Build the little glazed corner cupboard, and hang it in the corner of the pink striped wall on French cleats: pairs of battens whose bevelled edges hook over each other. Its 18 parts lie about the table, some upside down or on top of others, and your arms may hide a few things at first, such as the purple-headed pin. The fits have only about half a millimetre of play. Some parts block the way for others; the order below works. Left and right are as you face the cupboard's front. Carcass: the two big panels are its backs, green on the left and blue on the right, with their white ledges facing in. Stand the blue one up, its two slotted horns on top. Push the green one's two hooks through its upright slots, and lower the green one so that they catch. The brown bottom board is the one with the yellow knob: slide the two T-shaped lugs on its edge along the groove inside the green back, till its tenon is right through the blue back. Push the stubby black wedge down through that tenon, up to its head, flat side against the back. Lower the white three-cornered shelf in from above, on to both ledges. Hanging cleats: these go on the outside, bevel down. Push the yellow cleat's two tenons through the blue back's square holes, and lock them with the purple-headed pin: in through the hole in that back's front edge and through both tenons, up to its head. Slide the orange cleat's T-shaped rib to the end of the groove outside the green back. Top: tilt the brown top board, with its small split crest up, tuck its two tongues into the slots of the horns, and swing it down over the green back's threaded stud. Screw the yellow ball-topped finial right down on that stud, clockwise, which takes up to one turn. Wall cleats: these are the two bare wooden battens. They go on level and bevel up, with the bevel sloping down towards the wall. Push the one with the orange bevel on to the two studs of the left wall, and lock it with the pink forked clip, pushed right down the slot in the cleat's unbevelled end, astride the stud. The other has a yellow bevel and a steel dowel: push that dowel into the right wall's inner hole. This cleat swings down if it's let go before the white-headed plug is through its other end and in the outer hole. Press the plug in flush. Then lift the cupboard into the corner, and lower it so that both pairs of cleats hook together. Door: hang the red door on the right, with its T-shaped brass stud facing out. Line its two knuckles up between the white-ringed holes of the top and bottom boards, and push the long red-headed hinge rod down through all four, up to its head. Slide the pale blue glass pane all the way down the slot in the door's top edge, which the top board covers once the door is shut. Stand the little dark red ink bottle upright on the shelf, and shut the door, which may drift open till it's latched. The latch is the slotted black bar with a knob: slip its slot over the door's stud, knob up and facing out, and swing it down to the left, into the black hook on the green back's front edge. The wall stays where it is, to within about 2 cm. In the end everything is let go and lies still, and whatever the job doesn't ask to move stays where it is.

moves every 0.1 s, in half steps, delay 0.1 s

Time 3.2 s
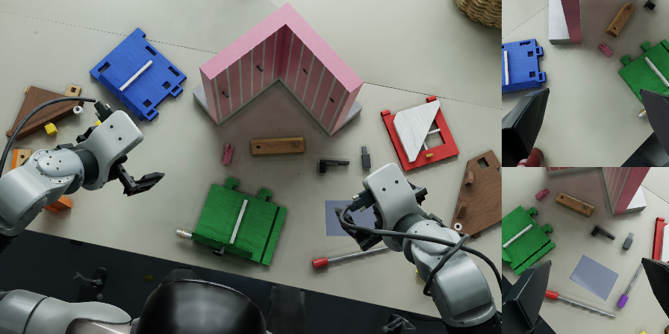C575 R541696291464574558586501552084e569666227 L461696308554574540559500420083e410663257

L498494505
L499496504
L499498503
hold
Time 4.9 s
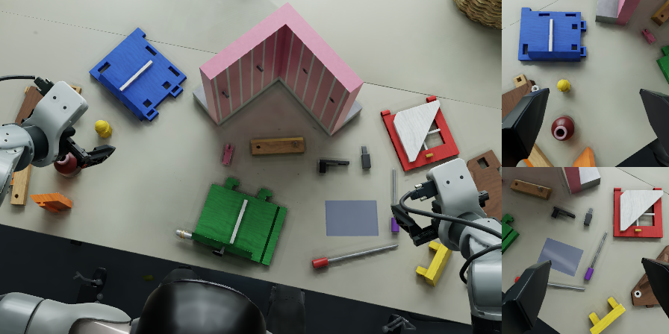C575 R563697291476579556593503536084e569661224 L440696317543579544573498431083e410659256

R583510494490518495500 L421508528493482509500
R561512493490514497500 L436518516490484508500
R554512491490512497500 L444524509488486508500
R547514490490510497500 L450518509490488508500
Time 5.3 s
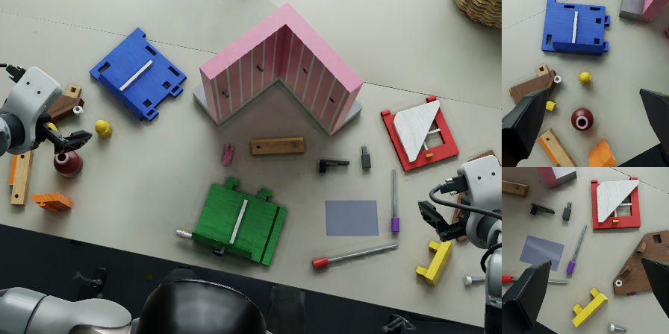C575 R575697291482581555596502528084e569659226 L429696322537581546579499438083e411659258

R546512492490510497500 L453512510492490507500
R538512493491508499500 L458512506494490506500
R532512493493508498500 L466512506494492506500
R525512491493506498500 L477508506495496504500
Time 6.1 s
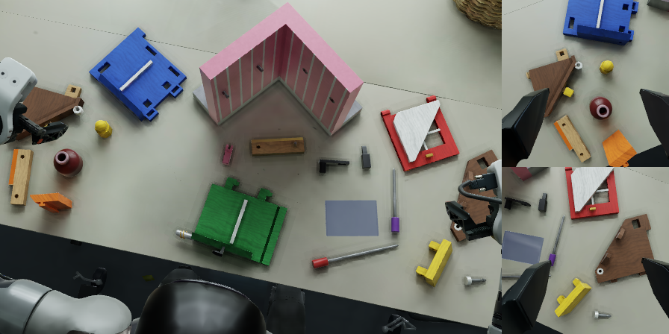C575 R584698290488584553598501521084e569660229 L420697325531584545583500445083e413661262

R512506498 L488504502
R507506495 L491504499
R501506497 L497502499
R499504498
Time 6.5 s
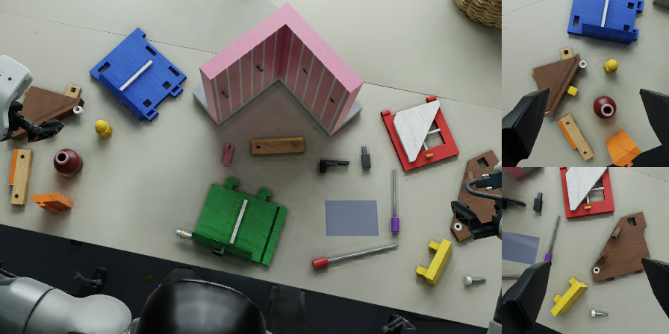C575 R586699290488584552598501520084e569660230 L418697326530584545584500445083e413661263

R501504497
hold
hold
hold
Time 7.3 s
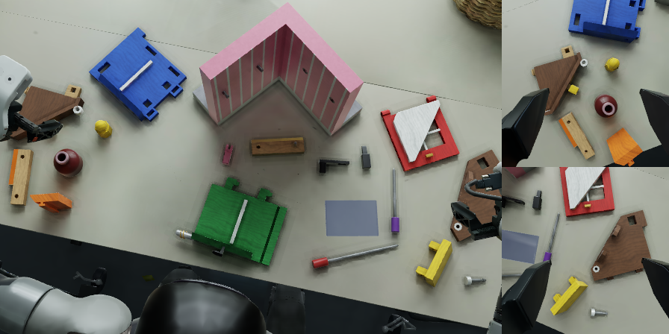C575 R586699290488585552598501520084e569660230 L417699324529585543583500444070e412661261

L461516455512526474467
L461498463522524465487
L470484481522516471500
L460488478522502473500
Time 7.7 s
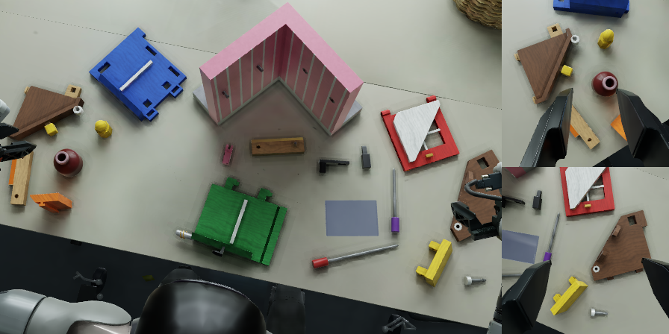C575 R586699290488585552598501520084e569660230 L410704316545579541575491435038e411662257

L449498465520492472500
L458500472515490478500
L463496479519484483500
L460504472517476483500
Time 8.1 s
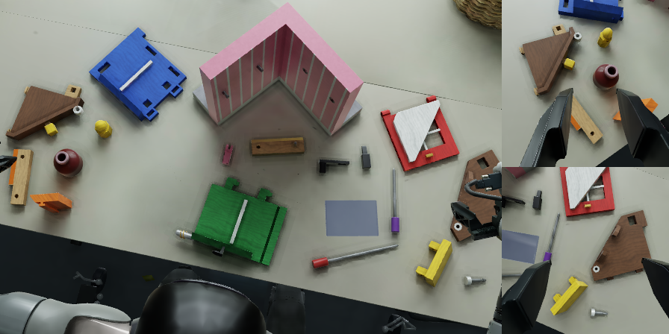C575 R586699290488585552598501520084e569660230 L402705310554568550576486436038e409667254

L461512469521468482500
L470504481528464484500
L482506485528462488500
L488506491529460492500
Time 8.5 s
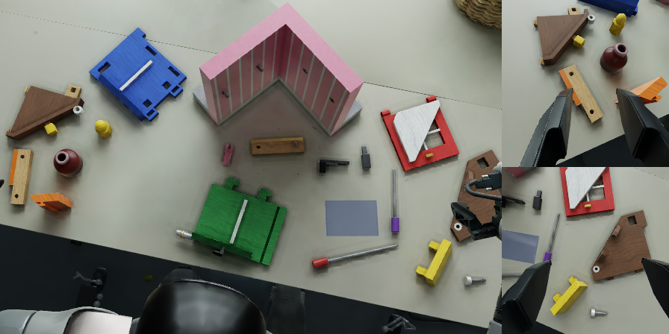C575 R586699290488585552598501520084e569660230 L395711301546561564587484453038e407667244

L497512492527458497500
L499518492524458502500
L504524488519462506500
L504526486513466508500e504498458
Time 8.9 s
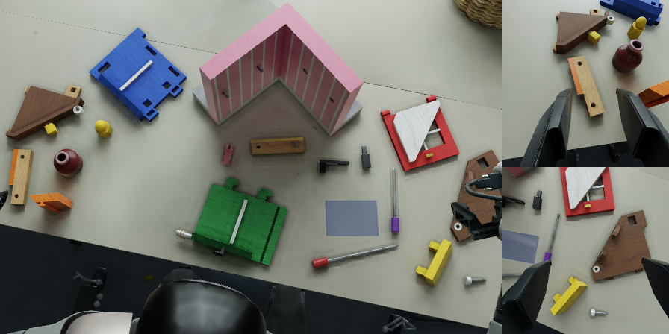C575 R586699290488585552598501520084e569660230 L395716299531553579595488470038e407666233

L505528483508472510500e504498469
L506528481505478507500
L503528480502480506500
L502526480500486506500
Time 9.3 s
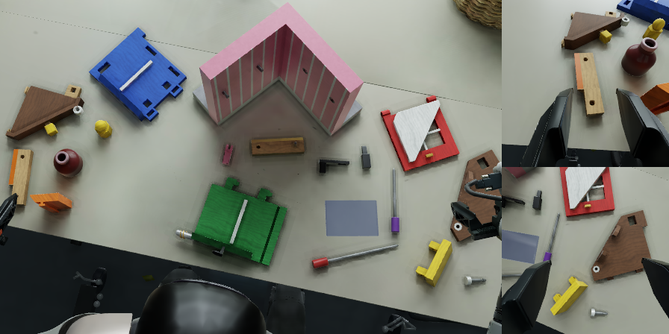C575 R586699290488585552598501520084e569660230 L397720297514549586599494487038e408667228

L500522481498488505500
L500520481498488505500
L500520481497488503500
L499520479499488503500
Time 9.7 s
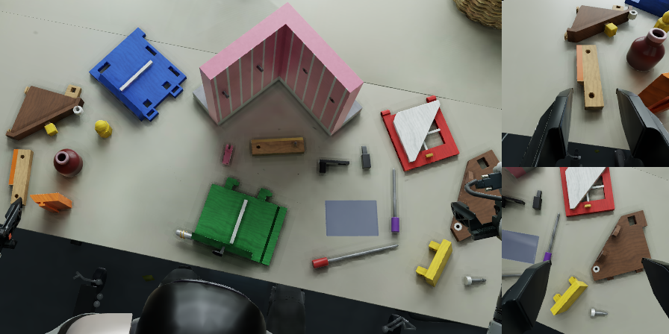C575 R586699290488585552598501520084e569660230 L397722296509549587600497491038e408668226

L498518482499490503500
L499512485499494503500
L498508488
L495508487
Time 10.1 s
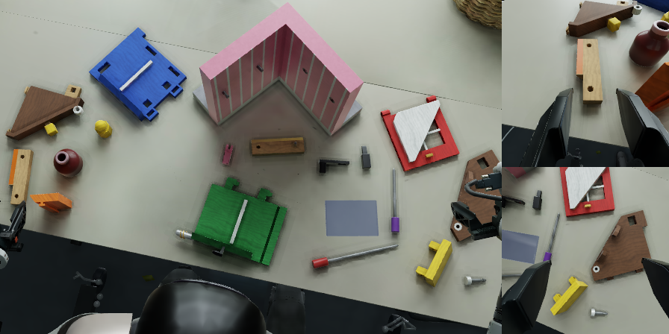C575 R586699290488585552598501520084e569660230 L398724295505548588600499495038e409670224

L495506487
L493506487
L495504491
L497502497
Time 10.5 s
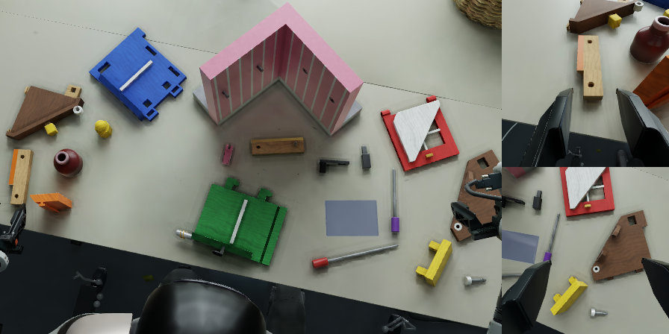C575 R586699290488585552598501520084e569660230 L398725294504549587600499496038e409670224

L499502496
hold
hold
hold
hold
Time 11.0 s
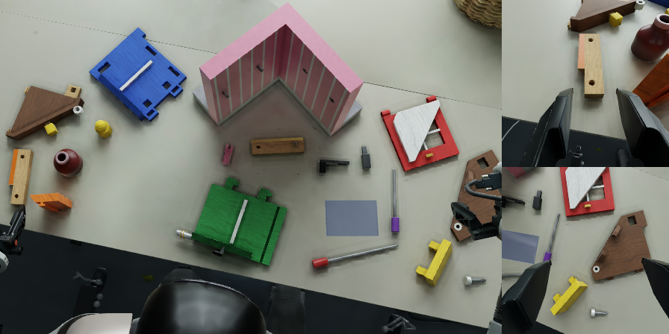C575 R586699290488585552598501520084e569660230 L397725294504549587600499496038e409670224

L501510510
L501518521497500499500
L500522519
L496522514
L498516513
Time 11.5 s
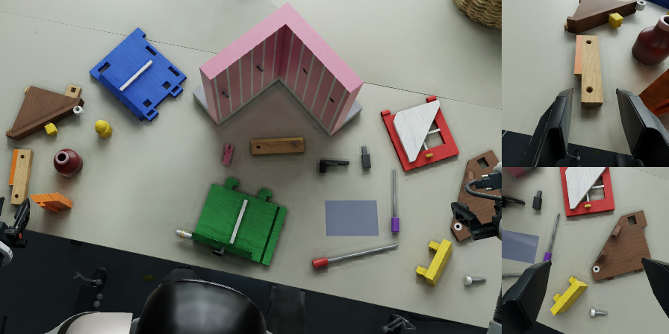C575 R586699290488585552598501520084e569660230 L398727297504549587600498496038e409672226

L498512513
L500510511
L500508513
L500506511
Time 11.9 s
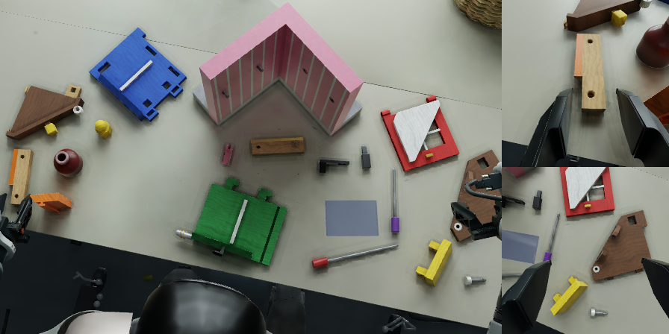C575 R586699290488585552598501520084e569660230 L398729299504549587600497497038e409674228

L500506511
L498508513
L500506511
L499504504
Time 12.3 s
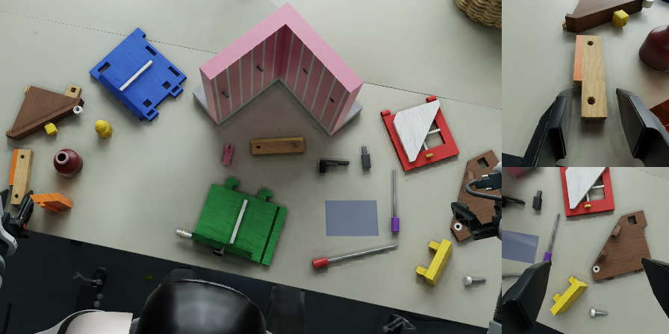C575 R586699290488585552598501520084e569660230 L398730301504549587600498497038e409676229

hold
hold
L499500503501500502461
L499500503501500502461
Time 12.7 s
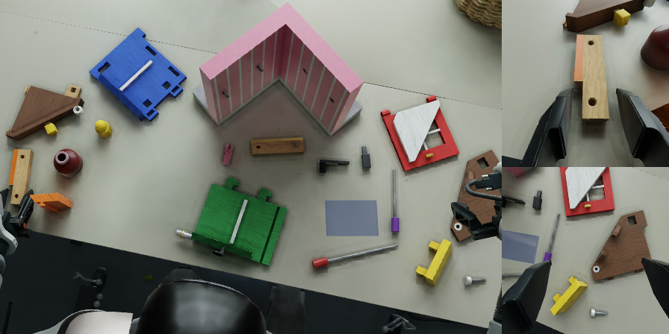C575 R586699290488585552598501520084e569660230 L398730301504550587600498497024e409676229

L499500503501500502475
L501500502500500500478
L501500502500500500478
L501500502500500500478
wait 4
R476494515501488491500
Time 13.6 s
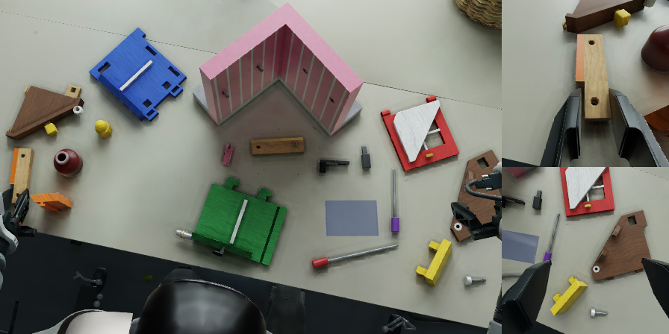C575 R586699290488585552598501520084e569660230 L398730302504549587600498497022e409676230

R451486528503476484500
R431482539505468477500
R429482538505468477500
R452488526503478484500
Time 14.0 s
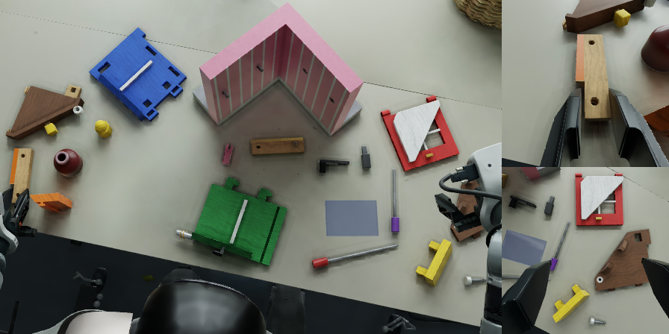C575 R578696295488584552594493533084e568660232 L398730302504549587600498497022e409676230

R454488525501480485500
R447486529502478482500
R448486527501478485500
R449488524500480483500
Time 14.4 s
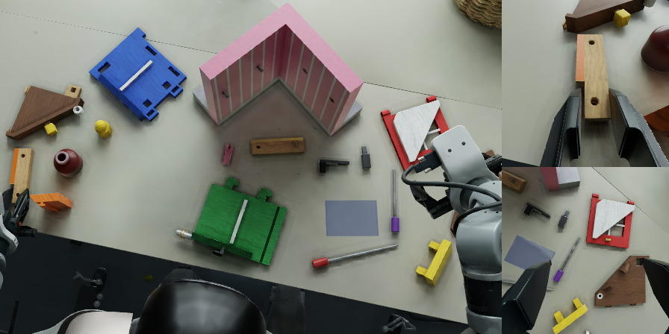C575 R567693301488584553586482548084e568660237 L398730302504549587600498497022e409676230

R445486530500480483500
R441486531500480483500
R445486530500480483500
R443486531500480483500
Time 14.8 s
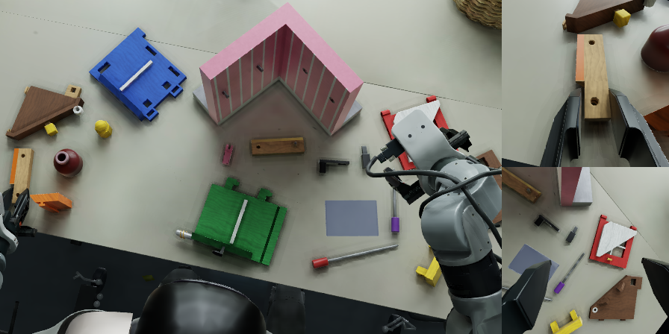C575 R558689307489584553578475557084e566659243 L398730302504549587600498497022e409676230

R440484534501480485500
R438484535501484485500
R438484535501484485500
R440484534502486487500
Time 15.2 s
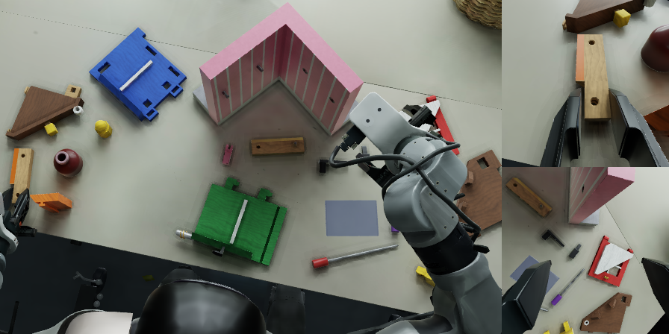C575 R544685314489584553566466567084e561657253 L398730302504549587600498497022e409676230

R442484535500488487500
R439484538500488489500
R441484538500488489500
R442488540502490489500
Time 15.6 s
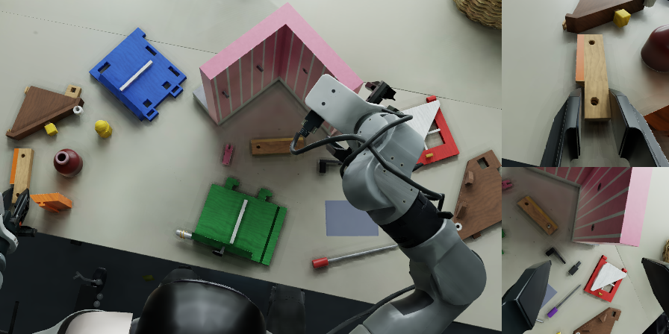C575 R532682320489584552557462573084e553653261 L398730302504549587600498497022e409676230

R438486541502490489500
R438486541503492490500
R443486542504494492500
R441490542502494493500
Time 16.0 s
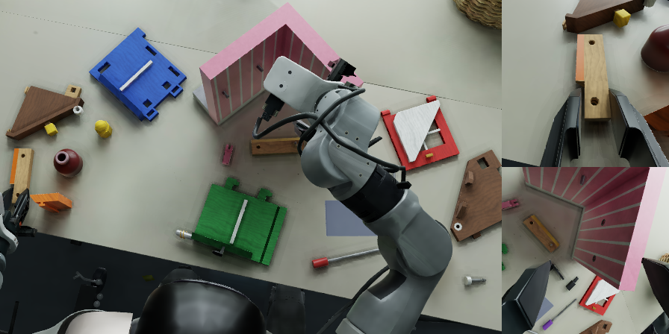C575 R522681326489585552551460576084e545651268 L398730302504549587600498496022e409676230

R444490541502494493500
R466492529502498495500
R474494524502500495500
R474496522
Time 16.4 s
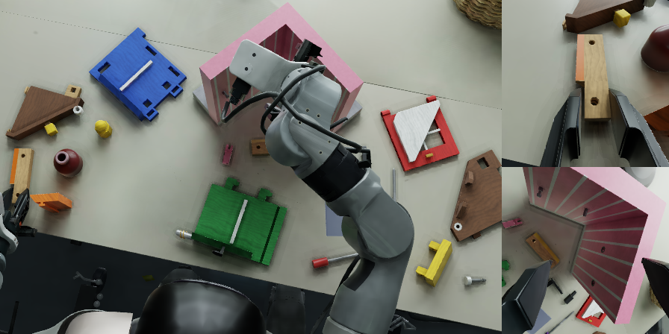C575 R513680331489585552547459578084e534649272 L398730302504549587600498496022e409676230

R470494523504498494500
R479494520
R484492516
R486494514
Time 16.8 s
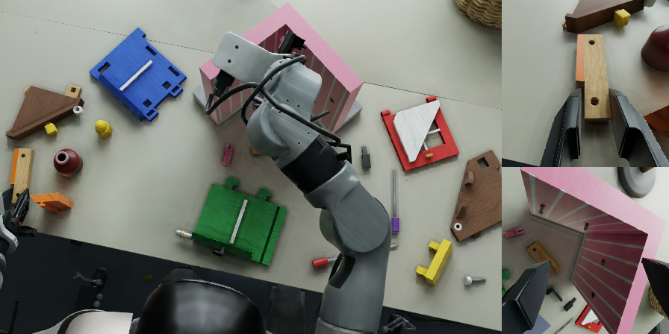C575 R507680334489585552546458578084e528649273 L398730302504549587600498496022e409676230

R489494512
R489494512
R489492512
R489492512502498495500
